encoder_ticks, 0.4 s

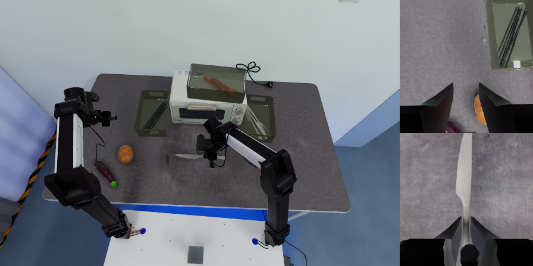R joints 36 116 88 -52 -15 -53, 323 -21 63, -1 33 -94, 100 -1 -1, 11. L joints 20 98 96 -61 10 19, 398 418 205, 47 -1 -88, 0 -100 0, 35. Camera -90 8 939, 52 0 -85, 4 -100 2
2452,3365,3054,1461,1873,1442,11,2279,3168,3143,1357,2158,2259,35

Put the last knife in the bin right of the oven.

2444,3349,3047,1454,1879,1449,0,2279,3168,3143,1357,2158,2259,35
